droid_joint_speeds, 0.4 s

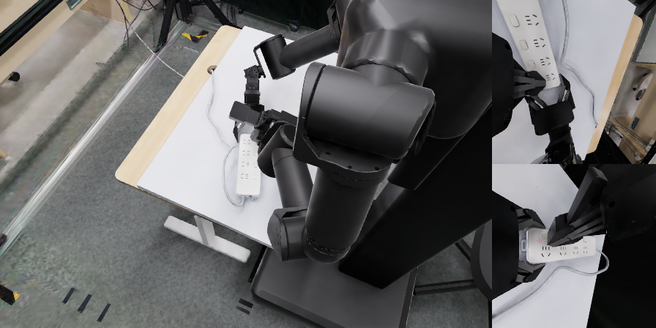R joints -16 -19 36 -52 24 -28 65, 277 -71 17, -26 66 -70, 93 37 0, 71. L joints 1 17 -57 -98 67 14 54, 257 -61 69, 45 -25 -86, 6 -95 31, 0. Camera 20 525 976, 21 -46 -86, -91 -41 -1

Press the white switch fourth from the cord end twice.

[0.00, 0.00, 0.00, 0.00, 0.00, 0.00, 0.00, 0.46, -0.02, -0.06, 0.00, 0.17, -0.04, -0.04, -0.10, 1.00]
